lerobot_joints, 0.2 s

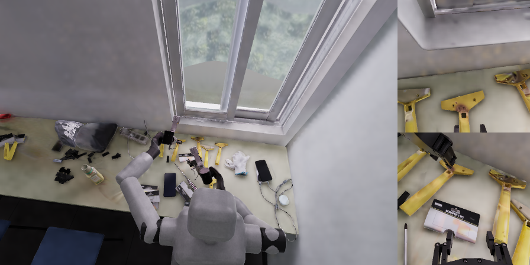R joints 22 -3 -47 -84 28 46 -27, 498 118 58, 69 36 -62, 49 -87 4, 54. L joints -74 39 86 -66 -110 48 31, 608 242 81, 44 -9 -90, -13 -99 3, 34. Camera -99 48 1328, 54 3 -84, 8 -100 1
{"right_j1.pos": 21.7, "right_j2.pos": -2.9, "right_j3.pos": -46.7, "right_j4.pos": -83.6, "right_j5.pos": 28.4, "right_j6.pos": 46.4, "right_j7.pos": -27.2, "right_grip.pos": 77, "left_j1.pos": -73.6, "left_j2.pos": 39.0, "left_j3.pos": 85.8, "left_j4.pos": -66.4, "left_j5.pos": -109.8, "left_j6.pos": 47.7, "left_j7.pos": 30.5, "left_grip.pos": 49}

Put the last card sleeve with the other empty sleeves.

{"right_j1.pos": 22.5, "right_j2.pos": -4.1, "right_j3.pos": -47.5, "right_j4.pos": -83.1, "right_j5.pos": 34.2, "right_j6.pos": 45.5, "right_j7.pos": -34.6, "right_grip.pos": 77, "left_j1.pos": -73.8, "left_j2.pos": 43.0, "left_j3.pos": 84.9, "left_j4.pos": -73.9, "left_j5.pos": -110.3, "left_j6.pos": 46.2, "left_j7.pos": 32.6, "left_grip.pos": 51}
